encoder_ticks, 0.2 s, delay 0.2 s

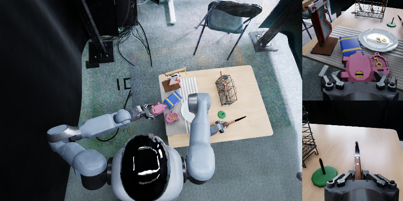R joints 10 78 -164 86 -89 46 -35, 288 -611 12, 30 -81 -50, -94 -33 -2, 17. L joints 21 -44 53 -108 -48 23 -4, 382 -63 119, 34 -69 -64, -90 -45 1, 80. Camera 33 -9 1393, 31 -2 -95, -2 -100 1
2162,2938,185,3024,1035,2574,1646,17,2290,1543,2646,816,1499,2313,2002,80

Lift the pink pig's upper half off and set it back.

2161,2939,186,3022,1036,2575,1648,30,2290,1542,2646,816,1499,2312,2002,39
